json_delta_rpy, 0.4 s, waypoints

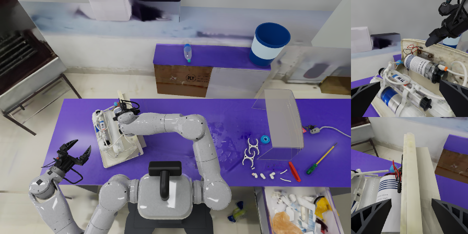R 456 250 260, 67 28 -69, 38 -92 0, 53. L 242 444 296, 89 -38 -26, -40 -92 -1, 90. Camera -120 -36 1304, 46 0 -89, 1 -100 1

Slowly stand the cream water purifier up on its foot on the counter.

{"right": {"position": {"x": 1.5, "y": -0.9, "z": -12.4}, "rotation": {"roll": 0.9, "pitch": -1.2, "yaw": 0.3}, "grip": 0.58}, "left": {"position": {"x": -0.1, "y": 0.0, "z": -0.2}}}
